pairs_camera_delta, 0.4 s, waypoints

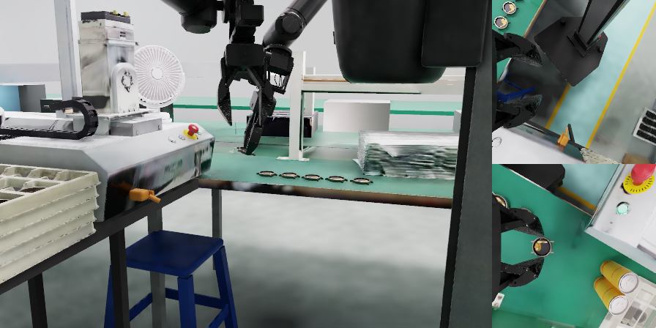R 4 -43 1242, -30 90 32, -11 -37 92, 45. L 0 -88 923, 4 100 -6, -99 3 -16, 59. Camera 277, 0 -98 -21

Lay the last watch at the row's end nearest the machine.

R: position x=-30 y=+16 z=-17 rotation rx=-6.9 ry=+28.2 rz=+3.9 grip=-14 | L: position x=+0 y=+0 z=+0 grip=+1
